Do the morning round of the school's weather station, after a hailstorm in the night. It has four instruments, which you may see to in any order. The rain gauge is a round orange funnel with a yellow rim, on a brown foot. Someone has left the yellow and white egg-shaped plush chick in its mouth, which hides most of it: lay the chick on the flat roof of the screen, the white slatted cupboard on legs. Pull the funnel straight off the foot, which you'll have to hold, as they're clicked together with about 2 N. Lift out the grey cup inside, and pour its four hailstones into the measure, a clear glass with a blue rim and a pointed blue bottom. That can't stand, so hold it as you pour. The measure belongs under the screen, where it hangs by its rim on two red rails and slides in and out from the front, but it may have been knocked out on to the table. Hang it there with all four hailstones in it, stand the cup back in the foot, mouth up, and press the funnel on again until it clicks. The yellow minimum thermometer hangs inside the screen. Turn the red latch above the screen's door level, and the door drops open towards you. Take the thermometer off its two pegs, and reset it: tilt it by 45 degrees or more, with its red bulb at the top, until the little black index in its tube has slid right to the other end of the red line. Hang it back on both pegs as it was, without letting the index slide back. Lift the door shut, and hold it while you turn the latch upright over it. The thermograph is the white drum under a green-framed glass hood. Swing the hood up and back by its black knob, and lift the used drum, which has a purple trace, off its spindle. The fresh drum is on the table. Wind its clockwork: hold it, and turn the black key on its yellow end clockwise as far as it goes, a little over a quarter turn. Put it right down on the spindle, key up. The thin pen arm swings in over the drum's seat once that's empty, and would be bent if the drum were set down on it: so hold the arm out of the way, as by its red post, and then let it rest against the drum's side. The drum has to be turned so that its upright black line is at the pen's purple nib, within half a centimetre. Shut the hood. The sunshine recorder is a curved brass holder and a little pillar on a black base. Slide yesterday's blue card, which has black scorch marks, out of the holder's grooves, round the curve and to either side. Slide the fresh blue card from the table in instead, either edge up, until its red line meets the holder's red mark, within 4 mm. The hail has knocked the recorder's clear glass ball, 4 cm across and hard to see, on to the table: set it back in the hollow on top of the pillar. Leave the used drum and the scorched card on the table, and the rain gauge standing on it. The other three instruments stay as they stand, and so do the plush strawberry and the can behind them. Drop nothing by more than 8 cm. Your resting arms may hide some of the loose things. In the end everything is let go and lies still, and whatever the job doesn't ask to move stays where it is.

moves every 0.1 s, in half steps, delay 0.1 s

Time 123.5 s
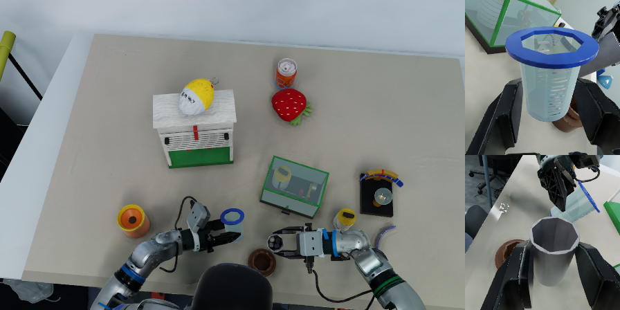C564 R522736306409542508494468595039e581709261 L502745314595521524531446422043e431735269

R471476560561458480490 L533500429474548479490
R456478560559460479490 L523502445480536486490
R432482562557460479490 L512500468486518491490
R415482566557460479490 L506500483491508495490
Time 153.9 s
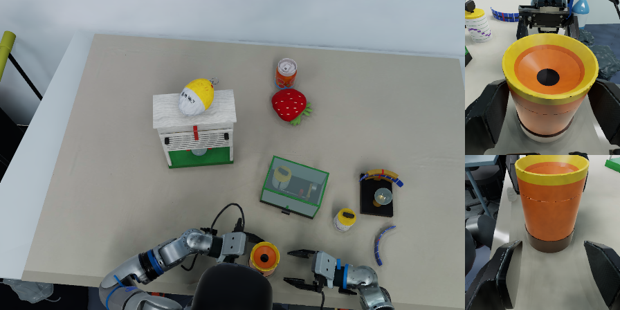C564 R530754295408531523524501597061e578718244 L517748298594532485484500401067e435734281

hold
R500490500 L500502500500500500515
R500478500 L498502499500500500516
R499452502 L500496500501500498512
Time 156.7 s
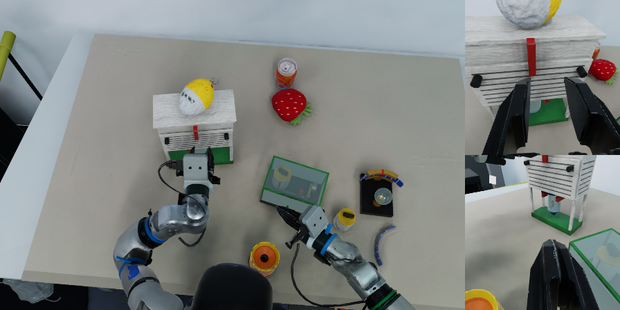C564 R523725323427519566567500574000e581711253 L479711355500522598600500500031e443722298

L487494512499486502500
L492496505502494501500
L497494503
L499494502
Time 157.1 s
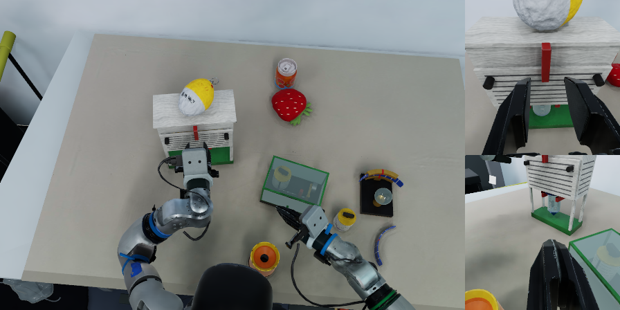C564 R523725323427519566567500574000e581711253 L477710357491522597600501509031e445722300

L499496502
L499496502
L499496502
hold
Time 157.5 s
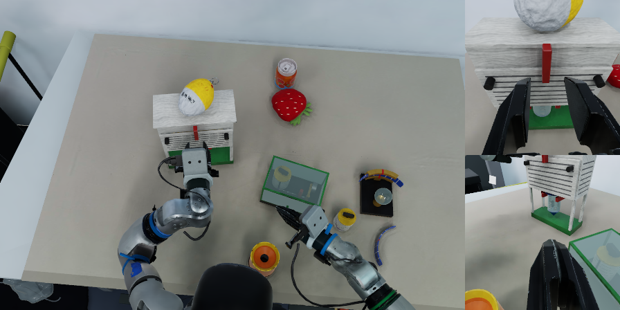C564 R523725323427519566567500574000e581711253 L477710357491522597600501509031e445722300

hold
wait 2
L499502508
L499504515
L498508529503500499500
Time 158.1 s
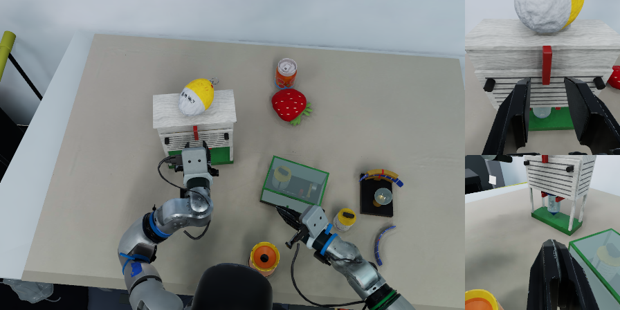C564 R523725323427519566567500574000e581711253 L477710358491522597600500509031e445722300

L497510537
L496510535
L496508528
L498502516500500500478
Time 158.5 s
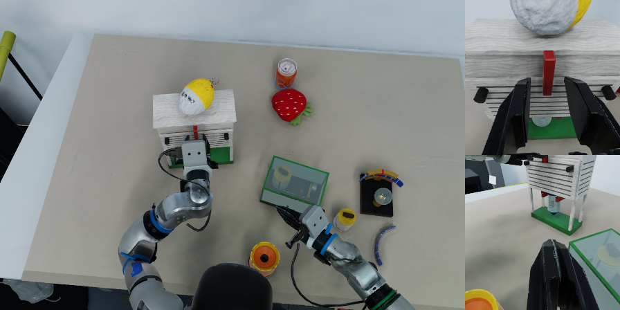C564 R523725323427519566567500574000e581711253 L476712363491521597600500509031e445722300

L499500508500500500478
L500500500500500500488
hold
hold
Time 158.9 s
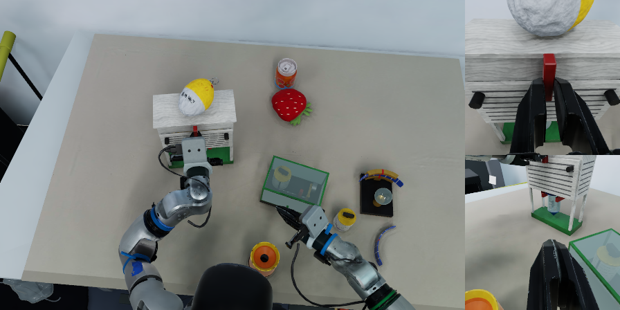C564 R523725323427519566567500574000e581711253 L476712365491521597600500509009e446721300

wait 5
L500500500502500490500
L500500500503500480500
L499500502504500456500
L499500502506500438500
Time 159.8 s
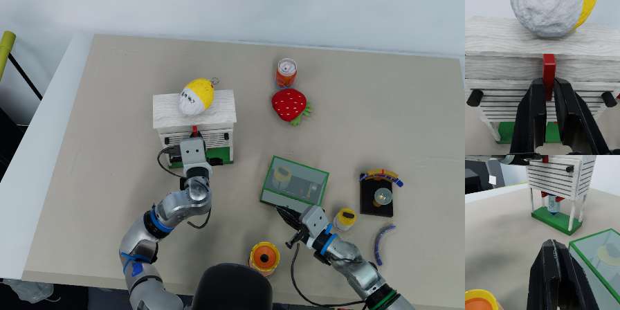C564 R523725323427519566567500574000e581711253 L476712364492520598599492509009e446723300

L499498502507502426500
L499498502507500424500
L499498502508500422500
L497498501508500422500
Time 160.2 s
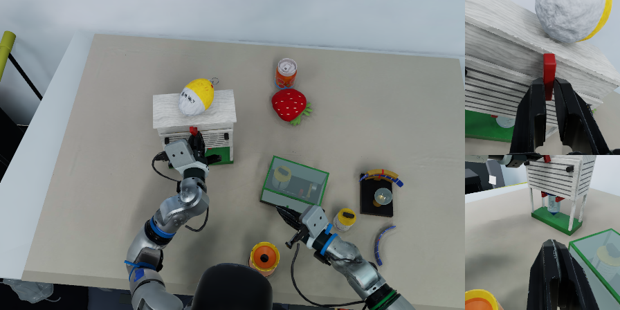C564 R523725323427519566567500574000e581711253 L477712364500518598587451509009e448730296

L497498501510502423500
L497498501510502423500
L497498501508500422500
L497498501508500422500
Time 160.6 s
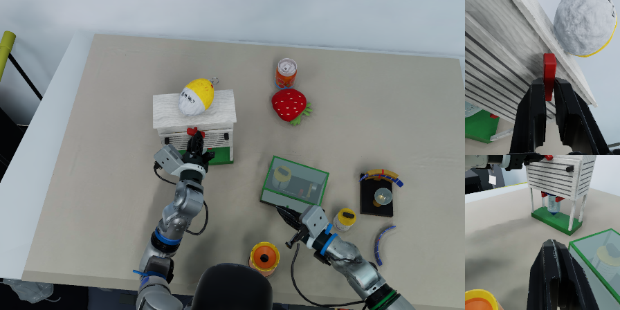C564 R523725323427519566567500574000e581711253 L477711365508511599555417505009e454737291

L497500501507500424500
L497500501509500424500
L497500501507500443500
L497500501505502457500
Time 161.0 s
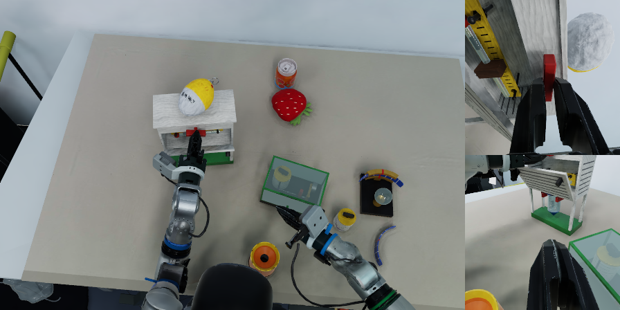C564 R523725323427519566567500574000e581711253 L477711365510503599513401502009e462741287

L502502501503502480500
L506502500502502490500
L509502499
L511502500
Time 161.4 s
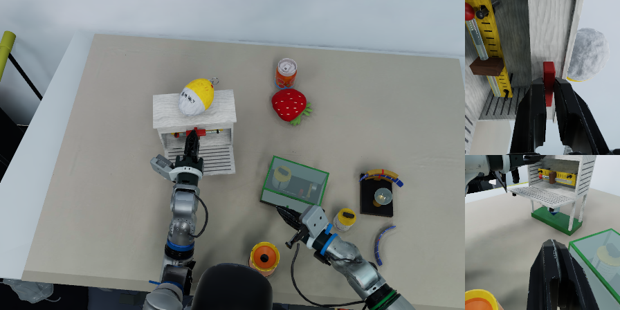C564 R523725323427519566567500574000e581711253 L476711365509500600499400500009e464742286

L511502498
L511502498
L511502500
L507502498
L504502500
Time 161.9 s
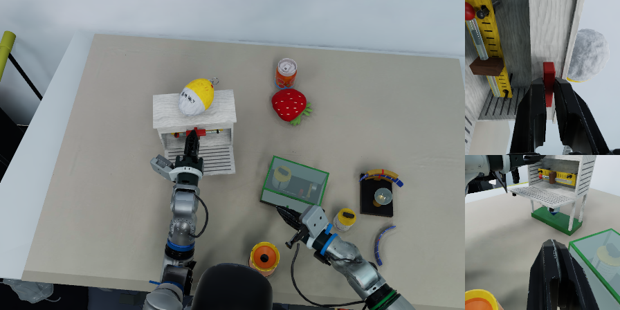C564 R523725323427519566567500574000e581711253 L476711365509500600498400500009e464742286

hold
hold
L503500499500502500513
L503500499500502500513
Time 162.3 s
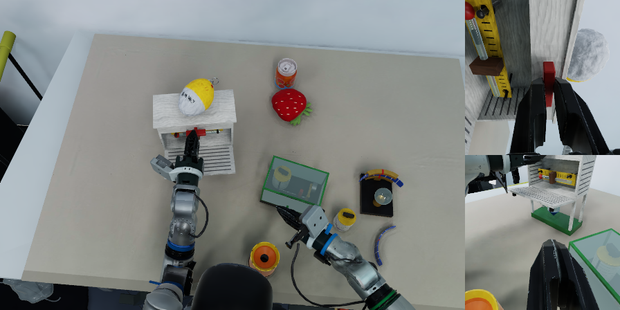C564 R523725323427519566567500574000e581711253 L476711365509500600498400500011e464742286

L500500500500500500509
hold
hold
hold
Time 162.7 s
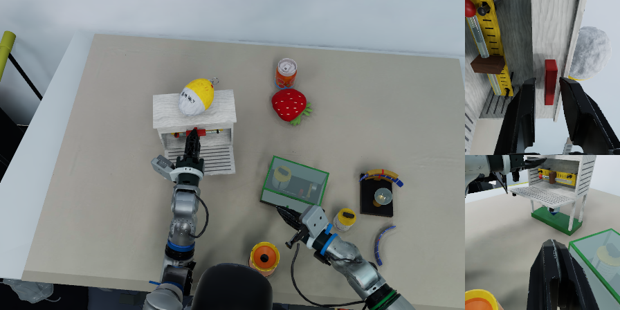C564 R523725323427519566567500574000e581711253 L476711365510500600498400500021e464742285

hold
L499498497
L500498496
L496498466
L493500440
L494500442499500519500
L498498461499500536500
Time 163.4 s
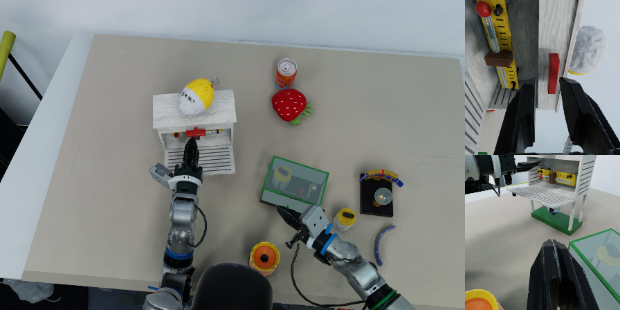C564 R523725323427519566567500574000e581711253 L475712359510502600499400502021e463744282

L502508484497500559500
L503518497494500568500
L503520503492500574506
L500522506492498574506
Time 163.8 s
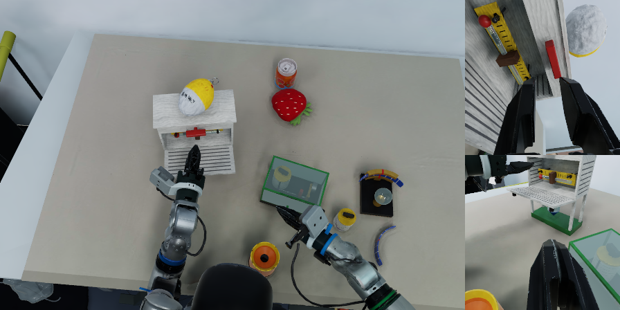C564 R523725323427519566567500574000e581711253 L476713355510507599532405503022e457743282

L500524506492498574500
L499524508492498574500
L497522507492498574500
L497522507492496574500
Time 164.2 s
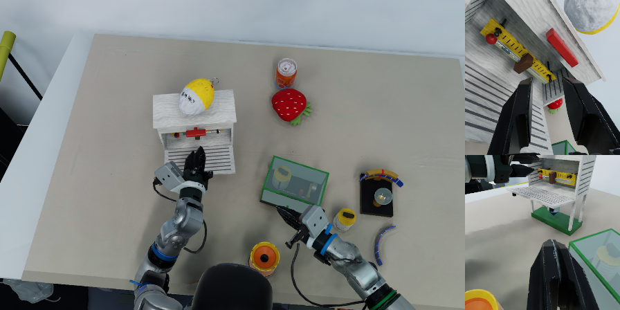C564 R523725323427519566567500574000e581711253 L477717356507515599569428506027e450739285

L495522507491496576500
L495522509493496576500
L492522510493496574500
L492522510492496572500
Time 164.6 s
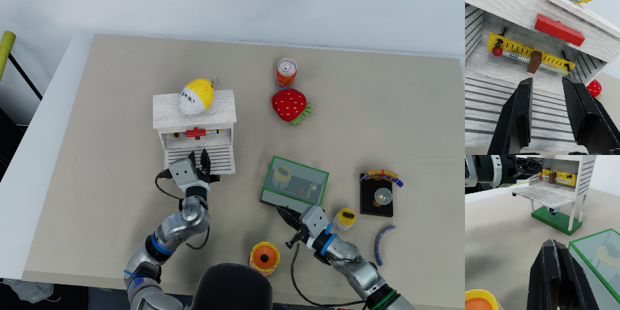C564 R523725323427519566567500574000e581711253 L478721357499520598594466508027e446734290

L491516507493496557500
L489510507496496544500
L488504504500496523500
L487498506500494511500
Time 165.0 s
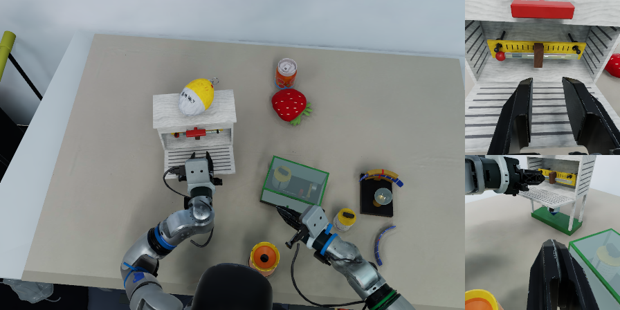C564 R523725323427519566567500574000e581711253 L478724357494523597600497507027e445731293

L487492506501494503500
L487492506
L490492505
L490492505
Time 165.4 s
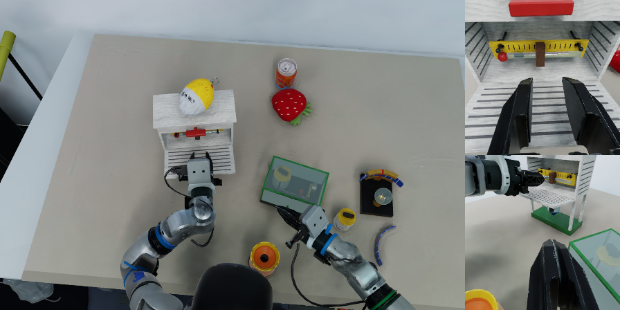C564 R523725323427519566567500574000e581711253 L478725357492523597600501508027e445730294

L490492505
L492494504
L495498502
L497498501
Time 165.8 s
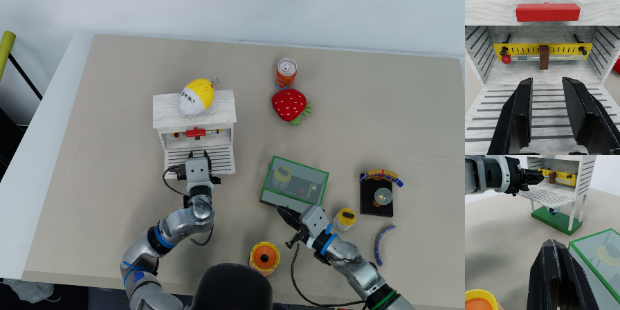C564 R523725323427519566567500574000e581711253 L477724358491522597600500510027e445730294

hold
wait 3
L499502508
L499504515
L496506533503500499500
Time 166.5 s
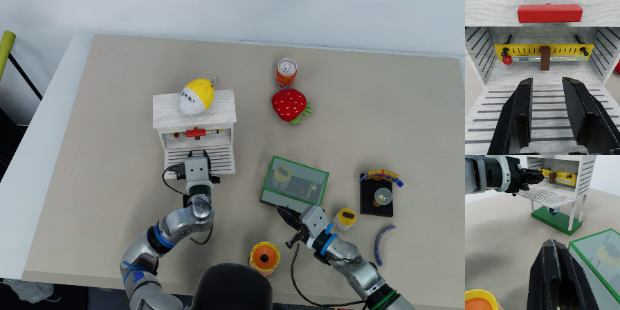C564 R523725323427519566567500574000e581711253 L477724359491523597600501510027e445730294

L494508545
L495510554
L494512555
L496512544
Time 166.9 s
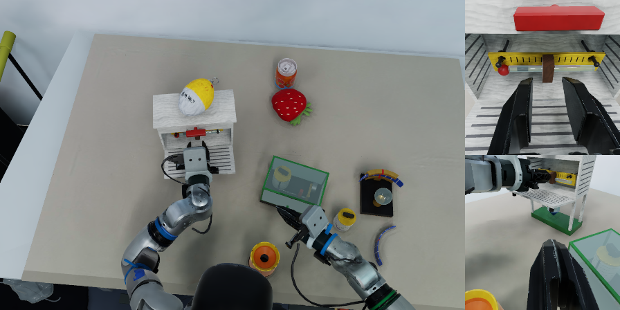C564 R523725323427519566567500574000e581711253 L476725366491522597600500510027e446729296

L499510532
L503504516502500501481
L504500508503500499481
L504498501503500499489
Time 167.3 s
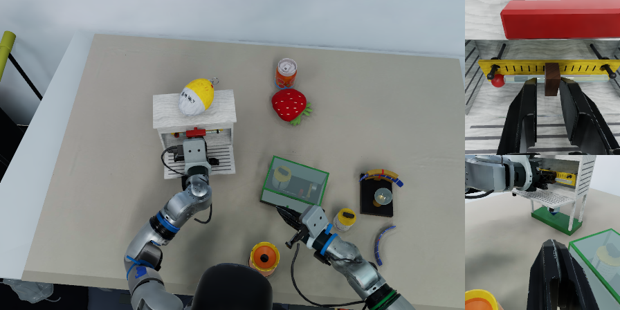C564 R523725323427519566567500574000e581711253 L475727371491522597600500510015e448728297

hold
hold
hold
L498498499500500500504
hold
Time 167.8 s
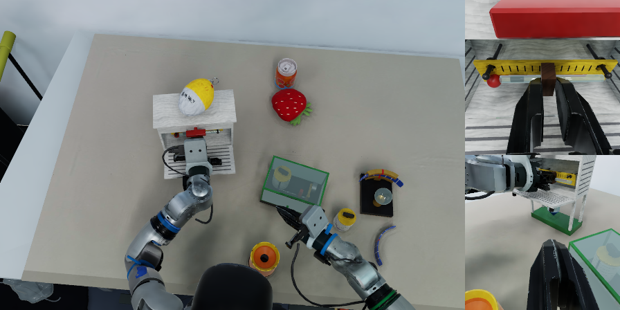C564 R523725323427519566567500574000e581711253 L476727371491522597600500509012e448728297

hold
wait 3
L501498498
L501498496
L502498488
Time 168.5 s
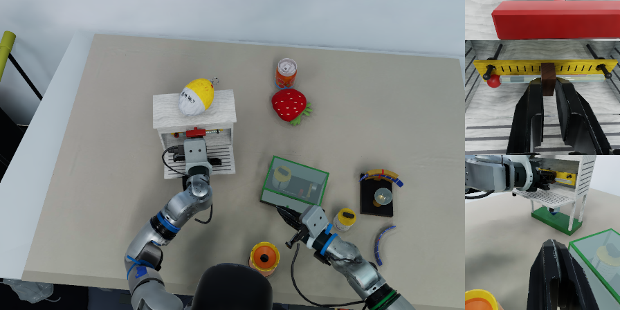C564 R523725323427519566567500574000e581711253 L475727371491522597600500509011e448728297

L505500481
L507502475
L507502475
L507502481
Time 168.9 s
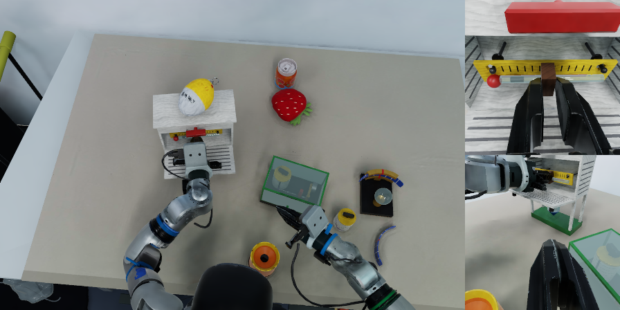C564 R523725323427519566567500574000e581711253 L476726368491521597600500510011e447729296

L506502485
L503500493
L504502495
L505502498
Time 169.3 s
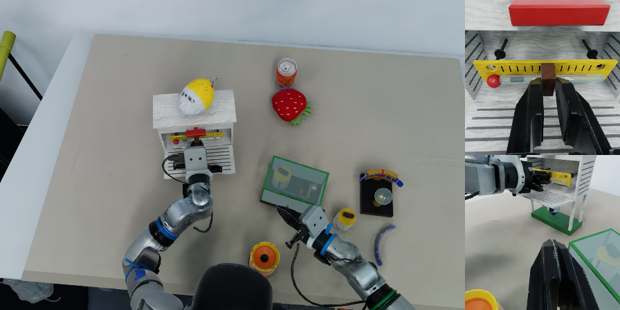C564 R523725323427519566567500574000e581711253 L476726366490521597600500510011e447729295

L504504500
L504504500
L504504500
L504504500
L504504500
L503504499
L503502499
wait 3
L503500493
L504498484
L505488463499504515500
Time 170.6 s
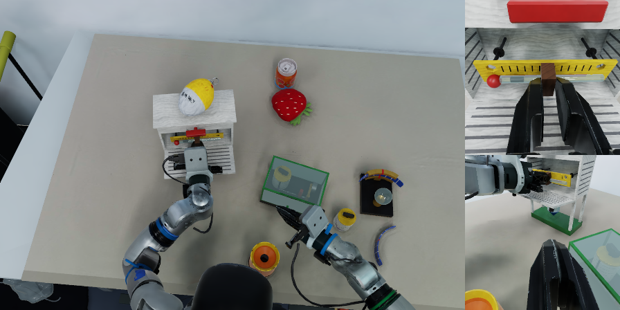C564 R523725323427519566567500574000e581711253 L476726365491522597600500509011e446729295

L504478448498508527500
L504472450498514544500
L505474459499518553500
L504476474499518559500
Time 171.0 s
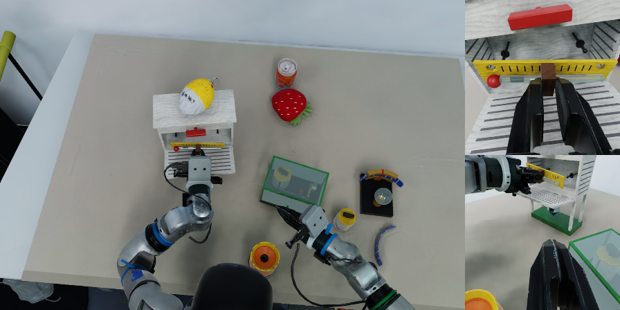C564 R523725323427519566567500574000e581711253 L477723358493521598599516504011e444727295

L503478480496518561500
L502482484496518562500
L499484485496518562500
L497486484496518562500e494458517
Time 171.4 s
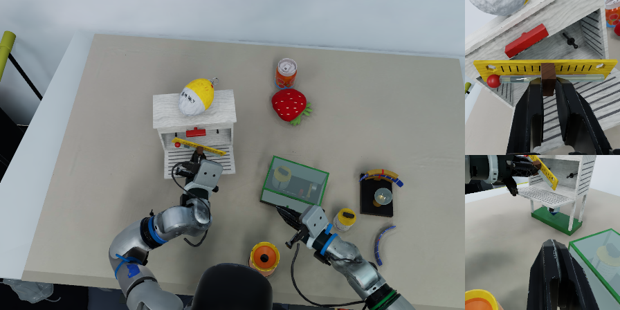C564 R523725323427519566567500574000e581711253 L478718355497520598587550492011e441720299

L497484484496518562500
L497486486497516559500
L496486488497514554500
L496494494497508535500e493460506
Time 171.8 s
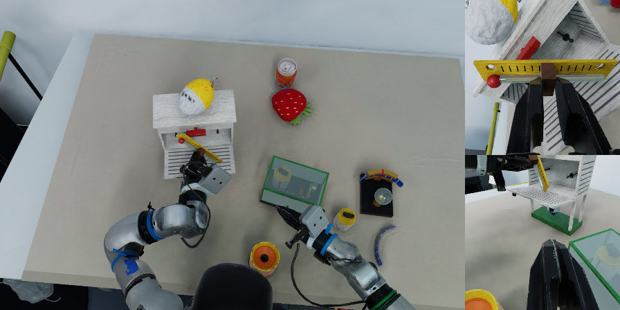C564 R523725323427519566567500574000e581711253 L478715352502521598563576483011e440713301

L494500498497502518500e493474502
L493504502
hold
L497496503
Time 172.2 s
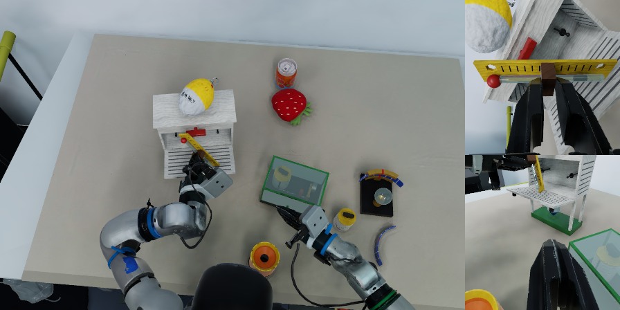C564 R523725323427519566567500574000e581711253 L478715351503522597553583479011e440709302

L495496502
L497496503
L497498501
hold
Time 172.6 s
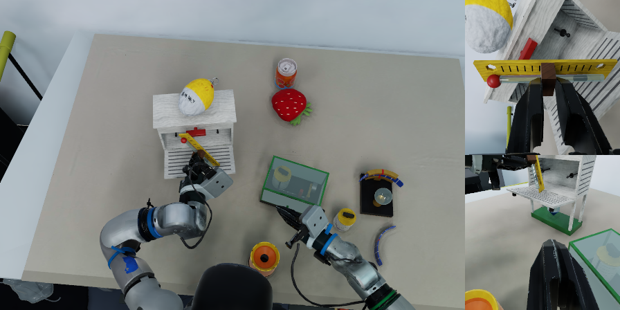C564 R523725323427519566567500574000e581711253 L478714351503522598553583480011e440709302

hold
hold
L499502504502496490500
L498506506501494481500
L498512510502488460500
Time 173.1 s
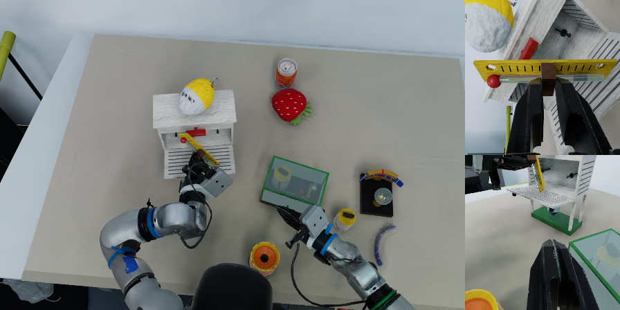C564 R523725323427519566567500574000e581711253 L478715351502522598555581481012e440709302

L500516513504484444500e492530486
L500518517506480434500e497540484
L497514518507478430500
L499516519505478429500
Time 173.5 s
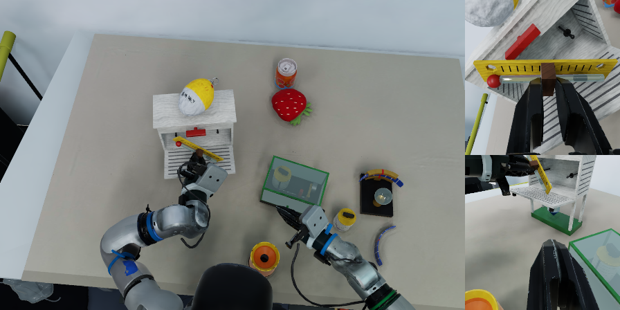C564 R523725323427519566567500574000e581711253 L477719353498522598579560488012e439715299

L497512520507478430500
L495512524507480436500
L494512528507480443500
L495512537507484452500e526540488
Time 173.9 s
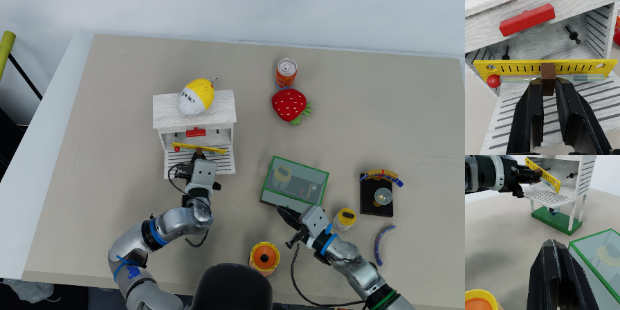C564 R523725323427519566567500574000e581711253 L477723357494522597597525500012e441724296

L495516543505488459500e527534491
L492512538504490474500
L491506529504494482500
L497504514504498491500
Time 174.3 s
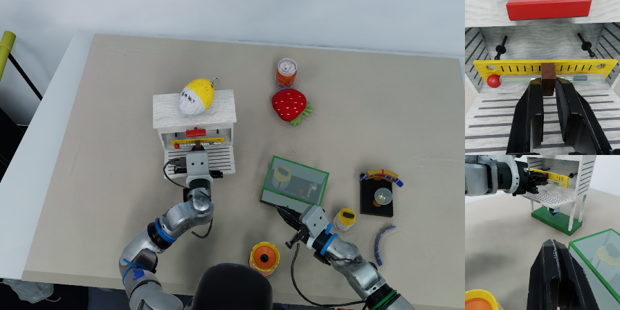C564 R523725323427519566567500574000e581711253 L476726363491523597600503509012e445729295

L500498504
L504500500
L505500498
L505500498
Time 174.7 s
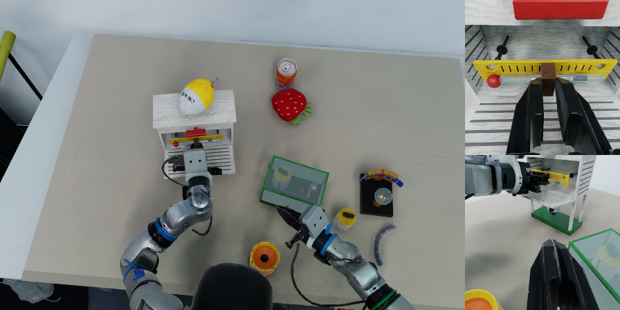C564 R523725323427519566567500574000e581711253 L476726365490522597599500510012e446729295

L505500498
L505498498
L504498500
hold
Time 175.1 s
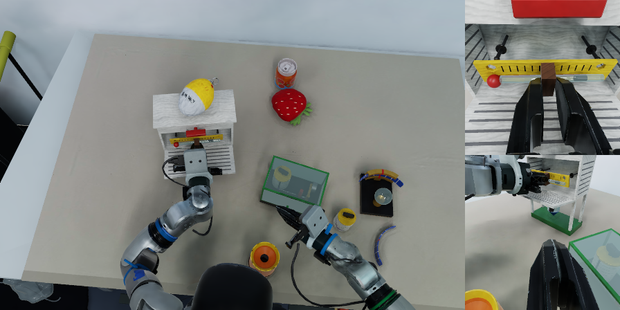C564 R523725323427519566567500574000e581711253 L476726365491522597600499510012e446729295

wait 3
L501500503
L500500504
L500500511
L498498516
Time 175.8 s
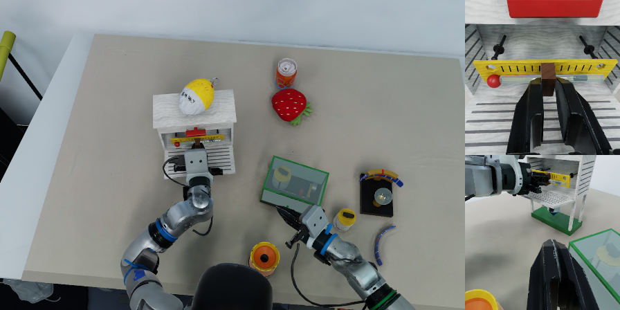C564 R523725323427519566567500574000e581711253 L476726365491522597600499509012e446729295

L498498523
L497498525
L497498525
L496500522
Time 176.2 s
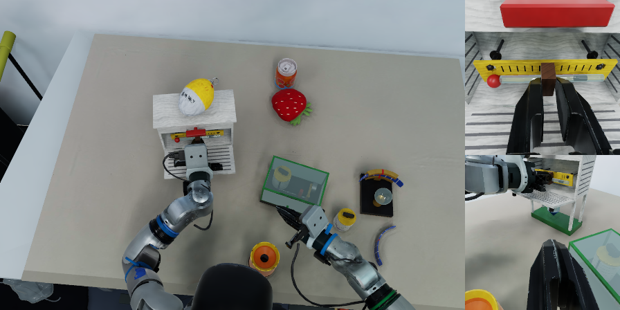C564 R523725323427519566567500574000e581711253 L476726368491522597600499509012e447728296

L496500518
L498500512
L500500506
L500500504
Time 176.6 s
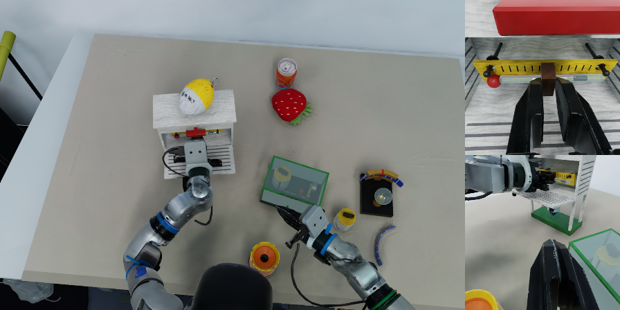C564 R523725323427519566567500574000e581711253 L476727371491522597600499509012e447728297

hold
hold
hold
hold
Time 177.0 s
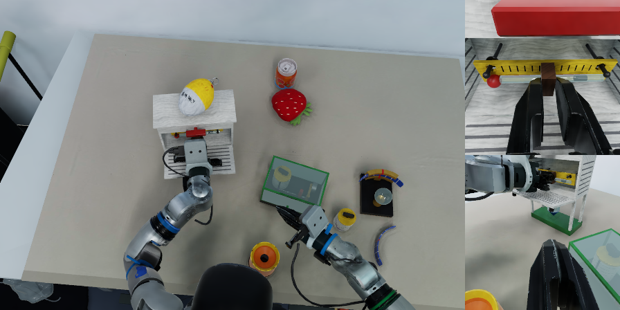C564 R523725323427519566567500574000e581711253 L476727371491521597600499509012e448728297

L500500500499500502517
L500500500499500502517
L500500500500500500512
hold
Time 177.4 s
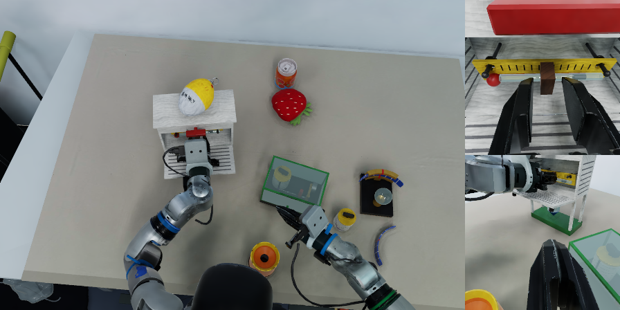C564 R523725323427519566567500574000e581711253 L476727371491522597600500509026e448728297

hold
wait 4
L502492473
L505484446
L508476426
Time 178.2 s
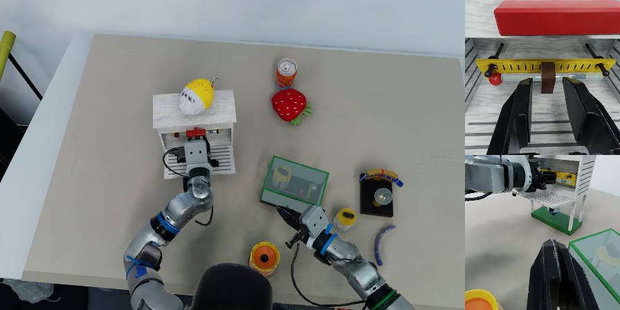C564 R523725323427519566567500574000e581711253 L476726369491521597600499510027e447728297

L509472424
R492502505 L505476442501500479500
R484506509 L502480460505500459500
R444524535 L497482480505500440500
